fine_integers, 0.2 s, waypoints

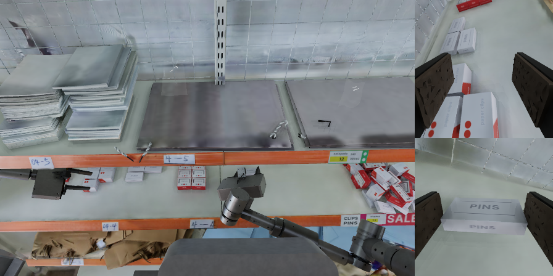R 527 -103 64, 85 -30 -44, -13 -92 38, 67. L 484 496 82, 18 -85 -50, -96 -4 -27, 49. Camera -87 27 918, 68 2 -73, 0 -100 -3
52747,-10300,6443,23688,1014,13690,6744,48430,49590,8215,15775,-17586,11777,4864

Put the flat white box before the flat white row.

49759,3665,8046,23526,7200,14116,5688,48455,49599,8213,15757,-17628,11788,4870
